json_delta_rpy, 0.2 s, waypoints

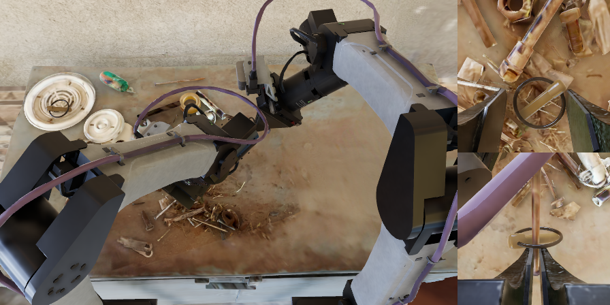R 347 -71 114, -8 75 -66, 100 10 0, 5. L 262 74 18, 30 45 -84, 83 -56 0, 56. Camera 6 -6 692, 44 -1 -90, -1 -100 0

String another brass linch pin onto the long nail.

{"right": {"position": {"x": 0.0, "y": 0.0, "z": -0.1}, "rotation": {"roll": -0.1, "pitch": 0.1, "yaw": 0.0}, "grip": 0.00}, "left": {"position": {"x": 0.8, "y": -2.6, "z": -1.2}, "rotation": {"roll": -0.6, "pitch": 0.1, "yaw": 0.0}}}
